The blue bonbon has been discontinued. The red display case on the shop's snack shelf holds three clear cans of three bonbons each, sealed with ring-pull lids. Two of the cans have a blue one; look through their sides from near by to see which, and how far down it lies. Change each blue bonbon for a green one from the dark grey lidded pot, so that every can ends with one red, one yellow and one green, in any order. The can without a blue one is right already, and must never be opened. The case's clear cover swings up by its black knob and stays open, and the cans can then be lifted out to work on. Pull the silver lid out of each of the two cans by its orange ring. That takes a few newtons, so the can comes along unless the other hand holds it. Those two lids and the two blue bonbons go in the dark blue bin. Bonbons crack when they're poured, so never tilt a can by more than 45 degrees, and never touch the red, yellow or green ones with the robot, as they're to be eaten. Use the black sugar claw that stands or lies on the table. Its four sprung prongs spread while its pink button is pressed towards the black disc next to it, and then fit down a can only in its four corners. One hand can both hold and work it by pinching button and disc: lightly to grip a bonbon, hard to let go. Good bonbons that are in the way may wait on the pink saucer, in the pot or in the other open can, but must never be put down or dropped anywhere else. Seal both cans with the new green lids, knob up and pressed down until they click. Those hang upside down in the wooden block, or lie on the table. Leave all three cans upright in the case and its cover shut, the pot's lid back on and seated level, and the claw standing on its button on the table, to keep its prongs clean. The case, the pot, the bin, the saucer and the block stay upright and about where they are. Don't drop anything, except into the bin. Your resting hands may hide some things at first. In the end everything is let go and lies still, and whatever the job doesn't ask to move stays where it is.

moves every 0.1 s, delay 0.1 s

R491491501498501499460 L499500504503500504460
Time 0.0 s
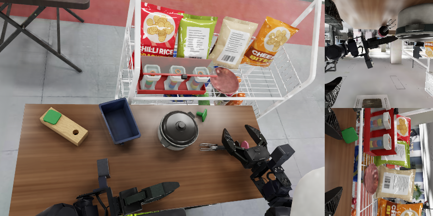C559 R609670336473525593596504526094e622625193 L556655276594486530486401499093e491631191

R483482503497501499460 L499500507506501507460
R474472504497501500460e512497498 L498498510509501509460
R474472504497502499460e517497501 L498499511510501510471e476497504
R470473503497500498475 L498499510509501510486e473496504
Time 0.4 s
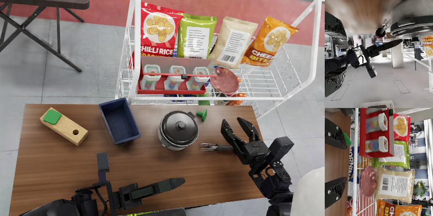C559 R605665337477530593597504523061e622625192 L555655278595492529494400492058e489631192

R470474503496501499486 L498499507508502509494
R471471506497502499493e507506515 L499498509509502509500
R469469506497502500500e510508521 L498499511509502510500
R479481504 L499499506506501506500e480495505
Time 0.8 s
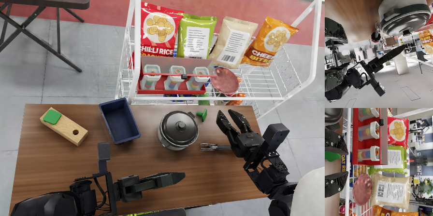C559 R594656338481536591598503520038e625626195 L555655282596501527507402480045e482630193

R478481504499500500500 L499498507507501507500e477494505
R476483504496502498500e497510526 L499501507508502511500
R473478506497501500500e499510529 L499498510509502510500
R473478506498500499500 L498498512510502510500
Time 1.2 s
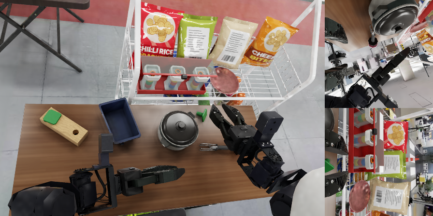C559 R584648339483542589598503517037e624629204 L554654286596511526520407468045e475629196

R472481505497501498500 L497499514512502513500
R466479506497501499500 L497497516514502515500
R467480508496502499500e471508538 L497497516514502515500
R466482507496502500500e480505544 L497498516514502515500
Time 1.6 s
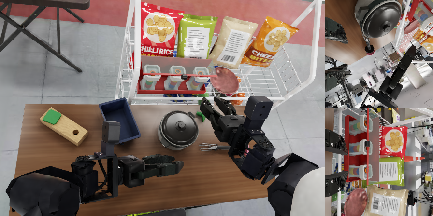C559 R573642341487548587599501515037e616633216 L553654292593524527535419452045e471628199

R467484508496502499500 L497498516514502515500
R471494513496501498500 L498497516514502515500
R474499520497500499500 L498497516514502515500
R485506522 L497497516514502514500
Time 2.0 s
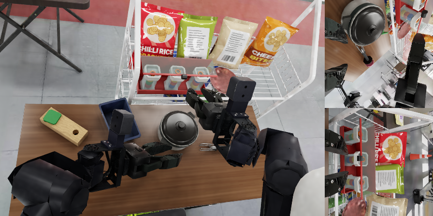C559 R562638344490553584599500512037e610634231 L551654298588537531548437439045e467627203

R493509522 L497497516514503514500
R499508513e518498516 L497497516514503515500
R500503504e520498513 L498497516514502515500
L498497516514502515500
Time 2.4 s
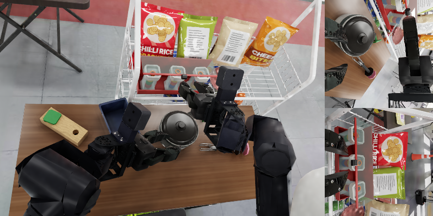C559 R558641351490555583599501512037e612633240 L549653306579549538558464426045e463625209

L498497515513502515500
Re514498508 L500498517513502514500
Re518497511 L502501516511502512500
L503501511508502509500
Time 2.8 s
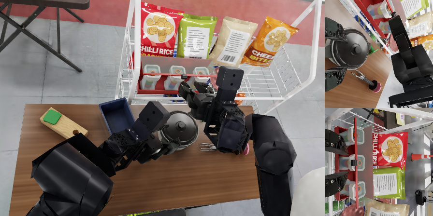C559 R558641351490555583599501512037e616632243 L549653313569556546561490421045e460623214

L505502508505502504500
Re513496508 L506503506
Re517495511 L504506504
L505504504500500501500
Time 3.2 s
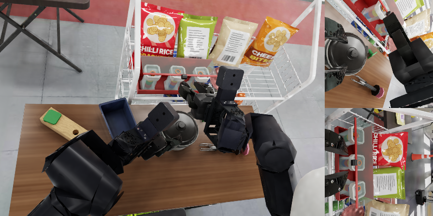C559 R558641351490555583599501512037e620631245 L550654316566557548560499420045e459623218

L505504504
L505505504
Re511496508 L504505504501500501500
Re511496508 L502502503
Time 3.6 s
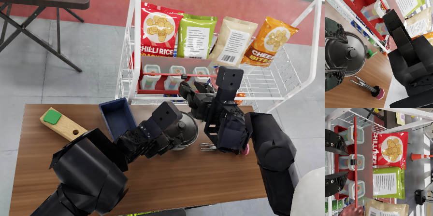C559 R558641351490555583599500512037e623631247 L552656317566557548560499420045e461623219

hold
hold
hold
hold
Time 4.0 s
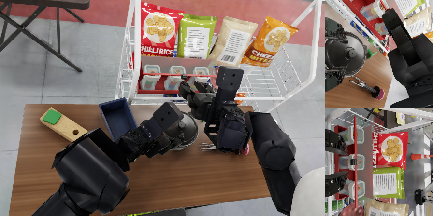C559 R558641351490555583599500512037e625630249 L552656318566557549560500420045e461624220

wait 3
R498505508 L506505504
R497508514 L510510507
R498508513 L511509506
R498506511e507495511 L508507506
R497505509e509494512 L507505506
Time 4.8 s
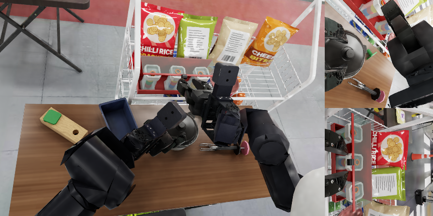C559 R558643355490555583599500512037e625629251 L555659320566558549560500420045e463625222

R499504509501499499500 L506505504
R498504507 L506504504
R500504507 L505505504
R499503507 L505504504
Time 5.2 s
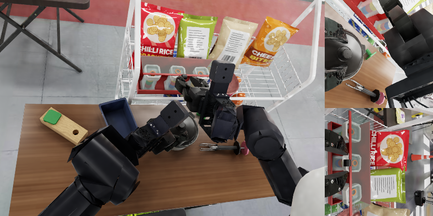C559 R557645359489554583599500513037e627627255 L558661322566557549560500420045e466625224

R499503507 L505504503
R499502504e504496507 L504502502
R498501501e505497505 L502501501
hold
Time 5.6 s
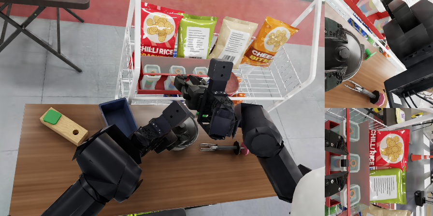C559 R557647361489554583599500512037e628626256 L559663323566557549560500420045e467626224

hold
hold
hold
R500500500500499500473 L500500500500500500460
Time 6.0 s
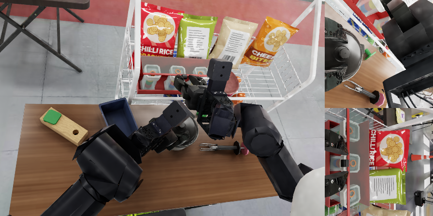C559 R556647361489554583599500513037e628626257 L559663323566557549560500420045e467626225

R500500500500499500473 L500500500500500500460
R500500500500500500478 L500500500500500500464
R500499500500500500491 L497506498499499501480
R500499500500500500494 L497506498499499501480
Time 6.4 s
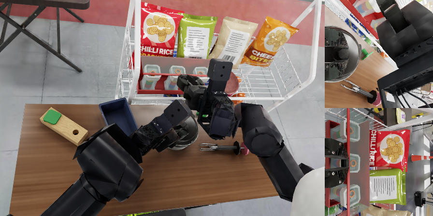C559 R557647361489554583599500513016e629626257 L560661324566556549559501420021e467626225

R500499500500500500494 L497505498499500501480
R500500500500500500494 L497505498
R500488504498500500490 L498500498
R499477507496500499490 L498495498
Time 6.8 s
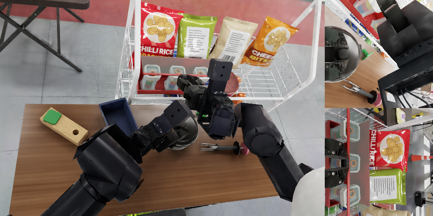C559 R557647361489555583599500513016e628625258 L560661323566556550559501420021e467626225

R498467516496500499490 L498487499
R497465522496500500490 L499479500
R497469527496500500490 L499476491
R497473529496501500490e489476536 L497479480
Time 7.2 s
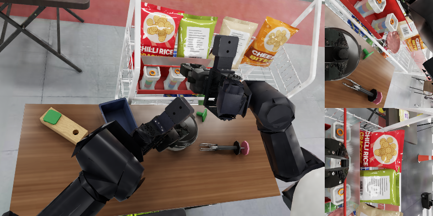C559 R556636366489561578599500514016e622621268 L559657322565558549560500420021e467625225

R497480530496501500490e493473535 L495491470
R497485531496500499490 L494497467
R497491532495500499490 L493501464
R497495533495500499490 L494500464
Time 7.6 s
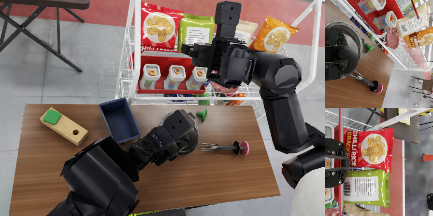C559 R554629378490566574599500513016e618611281 L557654311565558549560501420021e463625217

R498500529496500499490e496471524 L493502464
R498503525496501499490e498473521 L492503464
R500502514 L490507466
R501501505 L488509467
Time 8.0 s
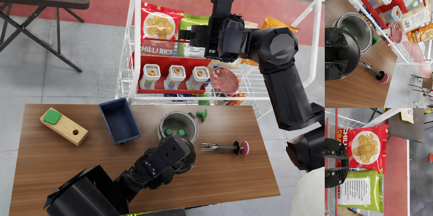C559 R553628388490571570599501513016e615602289 L554655297566557549559501420021e457621204

L486514469
L485517471
Re509494503 L483523476
Re510493504 L482526482
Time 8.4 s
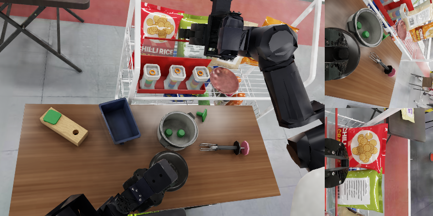C559 R553628389491571570599500513016e615600290 L548660286566557549559501420021e450613192

L488518489
L492515493
L493514496
L492517496
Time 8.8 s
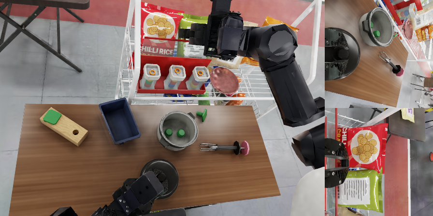C559 R553628389491571570599500513016e617599291 L543668283566557549560501420021e446608187

Re507495503 L494512496
Re508494503 L498509497
L500508498
L501507499
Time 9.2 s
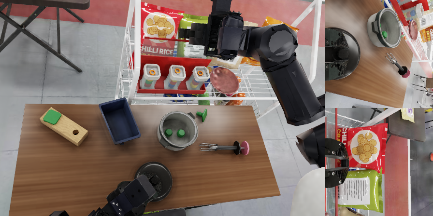C559 R553628389491571570599500513016e619597292 L541674282565558549560501420021e446607186

L501505500
L501505500
L502505500
Re505495502 L502503500
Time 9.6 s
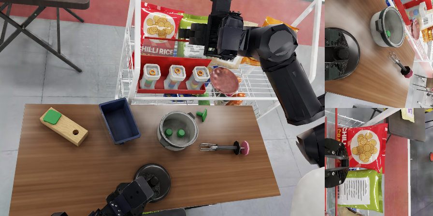C559 R553628389491571570599500513016e619597292 L541676281565557549560501420021e447608186

Re505495502 L500503500
L500502499
hold
hold
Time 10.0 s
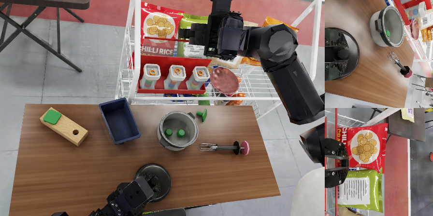C559 R553628389491571570599500513016e620596292 L541677282566557549560501420021e447608186

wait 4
R500500500500500500540 L500501499499500500514
R500500500500500500540
R500500500500500500535
R499500500500500500518 L502496501501500499496
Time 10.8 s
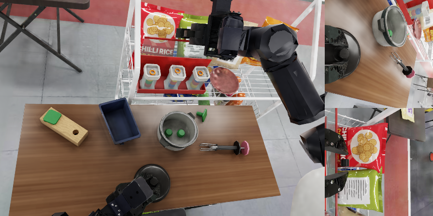C559 R553628389491571570599500513038e620596292 L541678281565558549560500420028e447608186

R499500500500500500506 L502496501501500499493
L501497501500500500493
hold
hold
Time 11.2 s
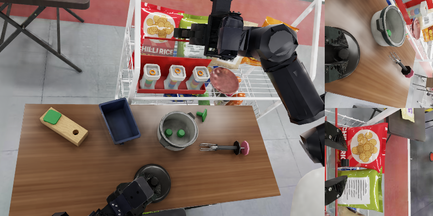C559 R553629389491571570599500513055e620596292 L541677281566558549560500420026e447608186

hold
hold
R501490490 L493493495
R503480480 L486487490
R502488479502499501500 L486476499500497499500
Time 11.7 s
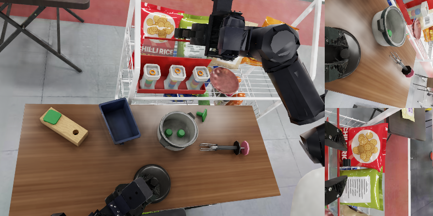C559 R553627388492571570599499512055e621596292 L540677280565558548560500420025e446607186

R502503482504500501500 L489468510499494499500
R503512482504500500500 L492465515499493500500
R501514483504500500500e515514486 L494466519499493500500
R501516486504500501500 L497466522499493499500
